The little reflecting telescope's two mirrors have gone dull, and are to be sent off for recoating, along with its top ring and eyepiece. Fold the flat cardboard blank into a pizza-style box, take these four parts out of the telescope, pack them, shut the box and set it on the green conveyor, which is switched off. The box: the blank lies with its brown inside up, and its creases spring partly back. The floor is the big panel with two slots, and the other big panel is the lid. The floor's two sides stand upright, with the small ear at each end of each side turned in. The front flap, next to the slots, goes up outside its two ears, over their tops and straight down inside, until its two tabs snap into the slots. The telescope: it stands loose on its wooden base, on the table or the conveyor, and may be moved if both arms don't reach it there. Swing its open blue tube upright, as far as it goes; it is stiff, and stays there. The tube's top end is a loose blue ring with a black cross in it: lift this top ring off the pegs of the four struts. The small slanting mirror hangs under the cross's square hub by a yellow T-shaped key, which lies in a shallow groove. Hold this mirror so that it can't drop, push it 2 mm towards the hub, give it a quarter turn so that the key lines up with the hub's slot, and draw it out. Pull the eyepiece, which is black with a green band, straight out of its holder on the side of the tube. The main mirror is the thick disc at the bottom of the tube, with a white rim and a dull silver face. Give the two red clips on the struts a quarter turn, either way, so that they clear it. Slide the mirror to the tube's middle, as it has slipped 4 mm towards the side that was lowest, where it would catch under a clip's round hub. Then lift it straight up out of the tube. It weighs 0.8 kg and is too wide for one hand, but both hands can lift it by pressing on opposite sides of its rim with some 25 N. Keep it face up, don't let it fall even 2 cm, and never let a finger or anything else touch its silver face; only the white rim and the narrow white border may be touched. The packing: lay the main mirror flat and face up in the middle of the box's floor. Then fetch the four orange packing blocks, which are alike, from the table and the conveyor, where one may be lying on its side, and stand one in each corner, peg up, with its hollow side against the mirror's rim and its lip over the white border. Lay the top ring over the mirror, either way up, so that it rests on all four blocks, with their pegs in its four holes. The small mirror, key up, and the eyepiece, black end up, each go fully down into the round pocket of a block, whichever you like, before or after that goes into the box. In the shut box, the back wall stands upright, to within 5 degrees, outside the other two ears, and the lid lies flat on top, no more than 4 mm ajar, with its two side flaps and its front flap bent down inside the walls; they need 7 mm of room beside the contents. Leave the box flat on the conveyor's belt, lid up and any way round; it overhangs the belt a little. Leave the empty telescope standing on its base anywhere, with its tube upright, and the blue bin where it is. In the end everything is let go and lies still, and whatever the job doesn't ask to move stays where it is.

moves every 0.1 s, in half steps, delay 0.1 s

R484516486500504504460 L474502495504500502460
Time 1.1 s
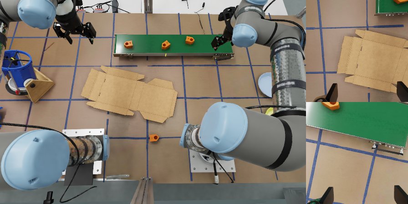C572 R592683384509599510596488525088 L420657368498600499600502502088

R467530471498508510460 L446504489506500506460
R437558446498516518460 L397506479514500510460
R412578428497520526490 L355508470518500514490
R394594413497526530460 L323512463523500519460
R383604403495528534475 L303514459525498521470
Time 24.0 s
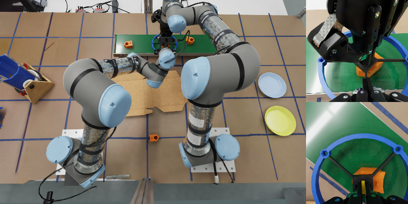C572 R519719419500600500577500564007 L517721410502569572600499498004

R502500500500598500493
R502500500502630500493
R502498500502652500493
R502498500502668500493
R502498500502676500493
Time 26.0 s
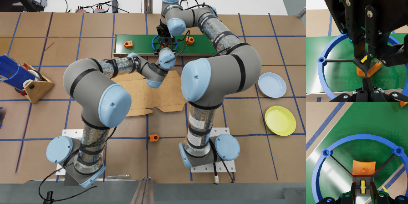C572 R519718419500600500569500427024 L518721410502569572600499498004

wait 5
R500478500
R500456500
R500434500
R500420502
R500434500
R500452500
R498472500
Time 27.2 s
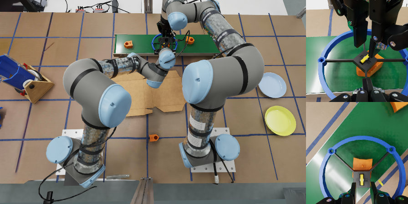C572 R519709419500600500569500427024 L518721410502569572600499498004

R498486500
R498492502
R498496502
hold
hold
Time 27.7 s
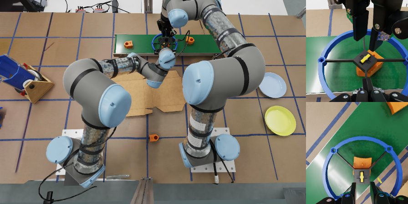C572 R519707419500600500569500427024 L518721410502569572600499498004

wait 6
R502504498
R502480498 L500492500
R502458498 L500482500
R502434498 L500474500
R502414500 L500464500
R502428502 L500460500
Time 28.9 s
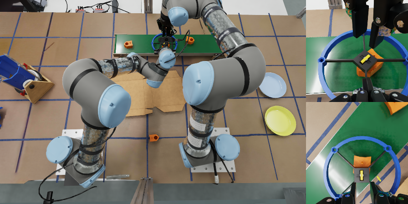C572 R519701419500600499569500427024 L517719410502569572600499498004

R500448502 L500460500
R500466502 L500468500
R500480502 L500476500
R502486500 L500484500
R502490500 L500490500
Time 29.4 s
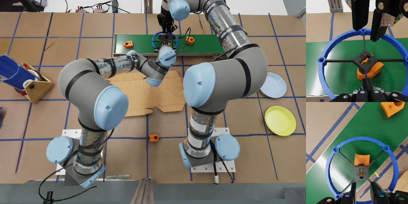C572 R519697419500600499569500427024 L517716410502569572600499498004

R502492500 L502494500
R502494500 L502496500
hold
hold
hold
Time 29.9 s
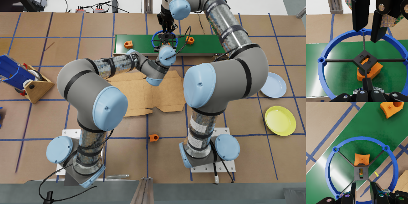C572 R519696419500600500569500427024 L517715410502569572600499498004

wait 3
L498488498
L498472498500502500497
L496468484500504500497
L497466472500508500497
L495476460500510500497
L495486452500510500497
